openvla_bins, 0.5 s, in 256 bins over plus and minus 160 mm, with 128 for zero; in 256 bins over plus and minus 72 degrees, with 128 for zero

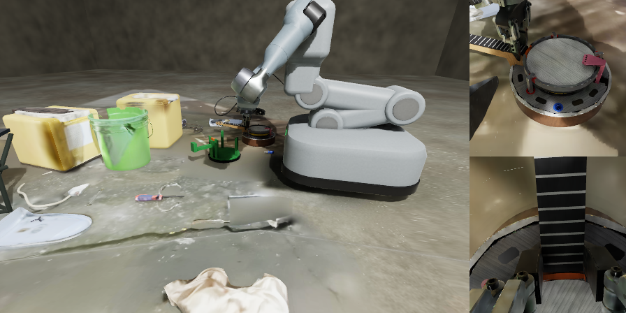R 89 -212 1774, 0 92 40, 52 -34 79, 31. L 122 -263 1502, 20 3 98, 98 9 -20, 100. Camera 603, 0 -92 -40

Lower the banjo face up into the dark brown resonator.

128 128 128 128 129 129 116 128 128 128 128 128 128 255
